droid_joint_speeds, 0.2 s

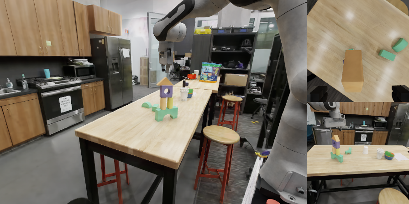R joints -8 23 -11 -92 5 114 -24, 637 -199 319, 0 0 -100, 76 -65 0, 78. Camera 90 588 405, 60 -74 -29, -77 -63 2

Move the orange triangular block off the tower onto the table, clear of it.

[0.01, -0.03, 0.01, -0.12, -0.01, 0.10, 0.01, 0.00]
